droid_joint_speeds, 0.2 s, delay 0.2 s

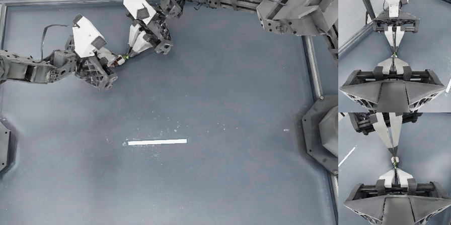R joints -43 51 -20 -120 -64 79, 254 62 15, -47 64 -61, 85 52 -11, 3. L joints 28 9 46 -26 -14 21, 222 112 45, 45 -58 -68, -79 -61 0, 0. Camera -147 -23 798, 28 -1 -96, -4 -100 0

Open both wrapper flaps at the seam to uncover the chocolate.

[0.00, 0.00, 0.00, 0.00, 0.00, 0.00, 1.00, -0.05, 0.10, -0.04, -0.21, -0.08, 0.12, 1.00]
